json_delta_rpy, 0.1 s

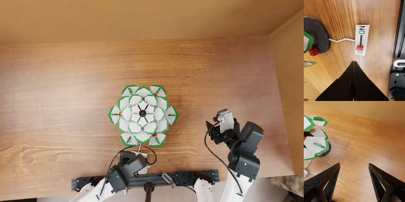R 284 -304 252, 61 19 -77, 30 -96 0, 65. L 135 75 87, 24 -7 -97, -95 20 -25, 0. Camera 271 -28 1115, 12 -2 -99, -4 -100 1

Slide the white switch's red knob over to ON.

{"right": {"grip": 0.68}, "left": {"position": {"x": 0.2, "y": -0.3, "z": 0.3}}}
